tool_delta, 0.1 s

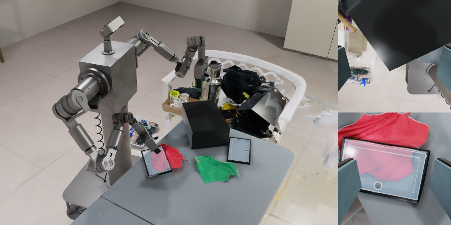R -77 1249 1491, 42 87 24, 43 5 -90, 65. L 198 1094 1927, 3 100 -1, -35 0 -94, 82. Camera 1406, 0 56 83, 100 0 0

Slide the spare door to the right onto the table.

R508470527503507490497 L500500500
